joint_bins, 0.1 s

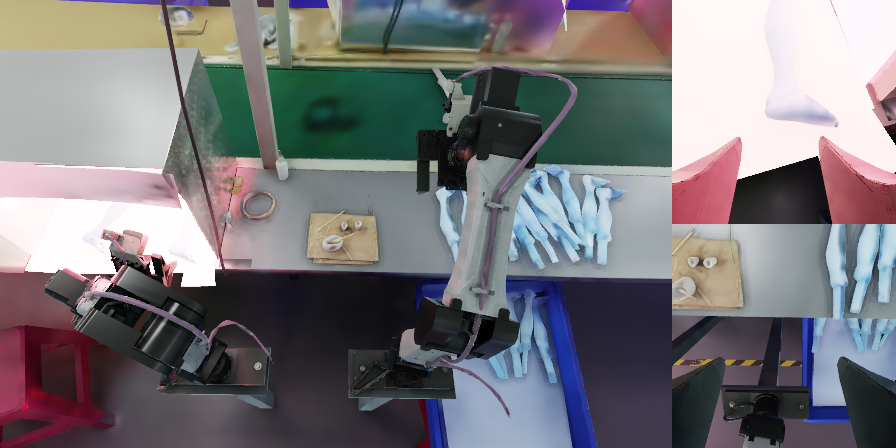R joints -11 86 110 -87 -6 -10, 276 -243 296, 47 2 -88, 2 -100 -1, 87. L joints 66 79 30 -19 65 66, 218 351 55, 89 -22 -39, -24 -97 1, 58. Camera -128 -36 885, 48 -1 -88, 2 -100 2

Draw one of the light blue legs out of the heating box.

128 128 128 128 128 128 255 128 128 128 128 129 130 167
